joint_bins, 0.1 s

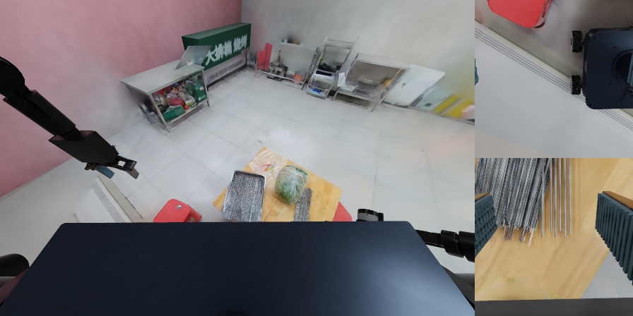R joints -65 3 -111 26 29 76, 250 -479 149, 22 -3 -98, -16 -99 0, 61. L joints -22 8 -111 79 -110 151, 366 423 596, -1 0 -100, -3 -100 0, 84. Torso joints 351. Base. Camera 110 -1 1035, 61 0 -79, -1 -100 0

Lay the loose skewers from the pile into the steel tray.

119 137 134 103 128 151 176 128 128 128 128 128 128 255 128 128 128 128
